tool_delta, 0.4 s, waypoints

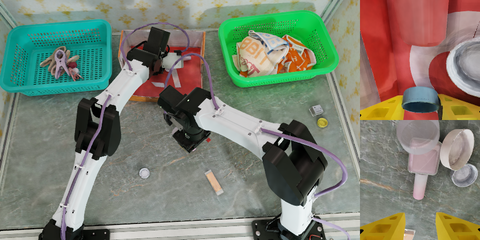R 33 790 267, 3 100 0, 73 -2 68, 29. L -94 830 601, -1 78 63, 2 63 -78, 30. Camera 858, -1 92 39, 100 1 0

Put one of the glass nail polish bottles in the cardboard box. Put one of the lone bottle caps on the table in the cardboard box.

R503501498502501501501 L509498503503502497495
